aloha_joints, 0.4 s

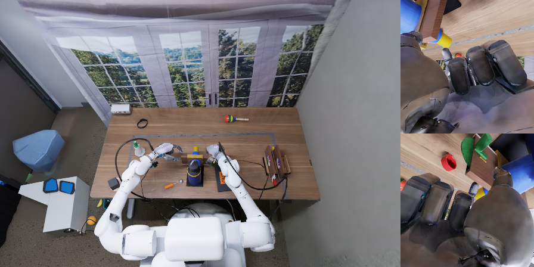R joints -55 -20 -20 -126 -70 -18 58, 506 -80 144, -1 20 -98, -99 11 3, 33, tips -46 -147 227, -42 -188 226, -17 -149 123, 4 -150 118, 19 -160 112. L joints 48 48 20 -100 13 -14 -22, 532 91 159, -7 -57 -82, 99 -13 0, 38, tips -71 136 224, -70 184 225, -35 144 125, -13 145 122, 3 153 113. Camera -113 -18 1442, 53 -2 -85, -7 -100 -2
[0.838, 0.845, 0.349, -1.749, 0.234, -0.249, -0.379, 0.40, -0.071, 0.136, 0.224, -0.070, 0.184, 0.225, -0.035, 0.144, 0.125, -0.013, 0.145, 0.122, 0.003, 0.153, 0.113, -0.958, -0.350, -0.354, -2.199, -1.215, -0.307, 1.009, 0.35, -0.046, -0.147, 0.227, -0.042, -0.188, 0.226, -0.017, -0.149, 0.123, 0.004, -0.150, 0.118, 0.019, -0.160, 0.112]

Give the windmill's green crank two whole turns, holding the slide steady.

[0.838, 0.845, 0.349, -1.749, 0.234, -0.249, -0.379, 0.42, -0.071, 0.136, 0.224, -0.070, 0.183, 0.225, -0.035, 0.144, 0.125, -0.013, 0.145, 0.122, 0.003, 0.153, 0.113, -0.829, -0.356, -0.101, -2.095, -0.766, -0.402, 1.287, 0.37, -0.046, -0.147, 0.227, -0.042, -0.188, 0.226, -0.017, -0.149, 0.123, 0.004, -0.150, 0.118, 0.019, -0.160, 0.112]
